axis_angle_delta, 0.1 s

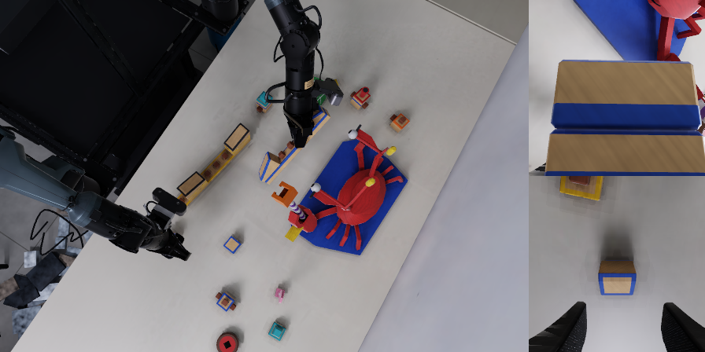R 239 -283 78, 3 0 -100, 100 3 3, 50. L 371 73 136, 37 -47 -80, 56 -57 59, 31. Camera 453 -195 964, -12 18 -98, 84 55 0

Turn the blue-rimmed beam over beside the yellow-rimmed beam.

right position: 0.0 0.0 0.0; rotation: 0.26 0.43 0.87 0.2; gripper: 5.1
left position: -1.5 -1.0 -2.0; rotation: -0.44 0.85 0.30 13.1; gripper: 0.0
